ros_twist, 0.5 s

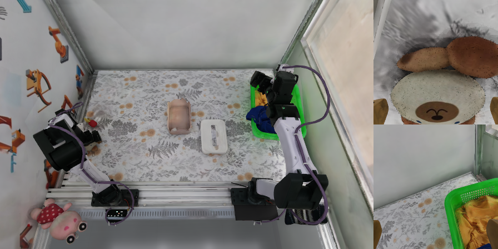R 404 -346 316, 92 -15 -36, -26 -93 -26, 93. L 242 477 18, -1 0 -100, 49 -87 0, 93. Camera -164 -1 952, 49 -1 -87, -1 -100 1

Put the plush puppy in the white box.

right_twist: {linear: {x: 0.000, y: 0.000, z: 0.000}, angular: {x: 0.00, y: 0.00, z: 0.00}}
right_gripper: {position: 0.093}
left_twist: {linear: {x: -0.001, y: 0.000, z: 0.000}, angular: {x: 0.00, y: 0.00, z: 0.00}}
left_gripper: {position: 0.093}
